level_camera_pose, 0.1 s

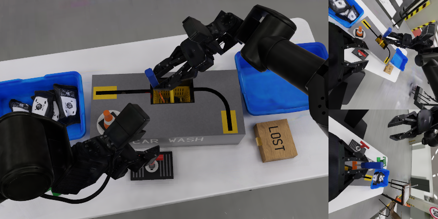R -19 838 404, -77 54 -34, -40 0 91, 24. L -39 772 219, 44 80 40, 67 1 -74, 42. Camera 1118, 0 93 36, 100 0 0
R495709351423554466460500591024 L490693305544580540567501426042

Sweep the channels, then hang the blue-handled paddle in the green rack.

R495709351423554466460500591000 L490687308546581537561502421044
